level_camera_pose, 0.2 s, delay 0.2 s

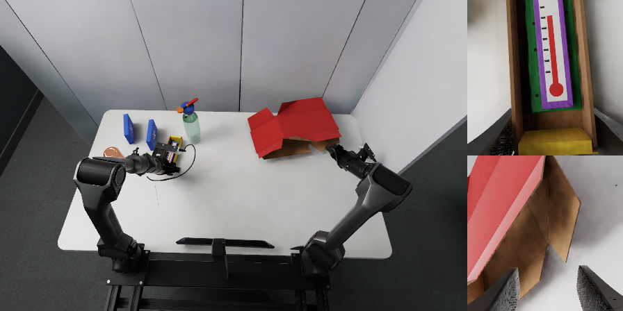R 402 895 558, -31 51 80, 63 74 -22, 45. L -281 964 520, 8 90 43, 98 0 -17, 53. Camera 978, 0 86 51, 100 0 0
R600724390469551580563574478045 L430741380508590543598500483053

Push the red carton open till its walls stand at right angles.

R603724391468549581560576478044 L429741381507589545599501484046
